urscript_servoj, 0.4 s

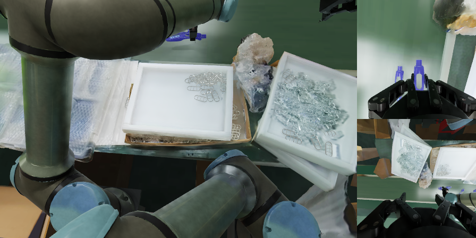R joints 45 -128 110 -95 -71 -41, 371 -286 441, 48 -2 -88, 0 100 -2, 88. L joints 63 -52 80 -119 -90 -123, 692 27 58, 0 0 -100, -99 -13 0, 31. Camera -10 -23 761, 42 9 -90, 10 -99 -5
servoj([0.7816, -2.2254, 1.9194, -1.6612, -1.2405, -0.7169]) # right
rq_move(0) # right
servoj([1.1050, -0.8990, 1.4029, -2.0845, -1.5641, -2.1544]) # left
rq_move(165) # left

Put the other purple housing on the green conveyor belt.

servoj([1.1098, -0.8265, 1.4185, -2.1732, -1.5642, -2.1513]) # left
rq_move(254) # left
